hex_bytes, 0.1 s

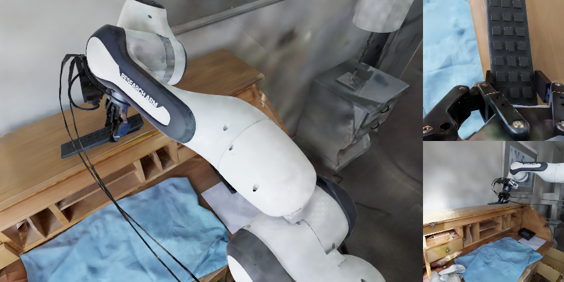R -266 512 506, -41 90 -14, -43 -6 90, 54. Camera 1171, 0 74 68, 100 0 0

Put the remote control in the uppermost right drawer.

7F57E17E9800800800D69
